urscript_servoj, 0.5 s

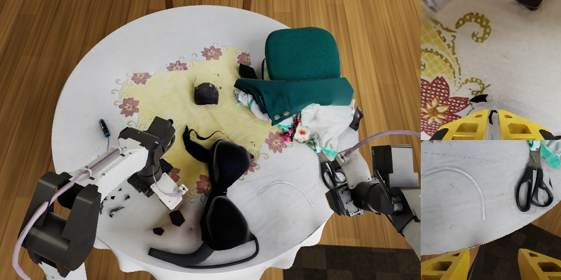R joints 4 74 59 -53 -8 -20, 286 -263 153, 36 18 -92, 43 -90 0, 39. L joints -20 114 75 -54 1 108, 322 190 20, -5 0 -100, -79 61 4, 6. Camera 32 34 904, 45 1 -90, 5 -100 1
servoj([0.0779, 1.2851, 1.0285, -0.9271, -0.1436, -0.3417]) # right
rq_move(151) # right
servoj([-0.3534, 1.9823, 1.3032, -0.9419, 0.0173, 1.8791]) # left
rq_move(240) # left

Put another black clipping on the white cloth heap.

rq_move(150) # right
servoj([-0.3540, 1.9435, 1.3420, -0.9507, 0.0154, 1.8785]) # left
rq_move(245) # left
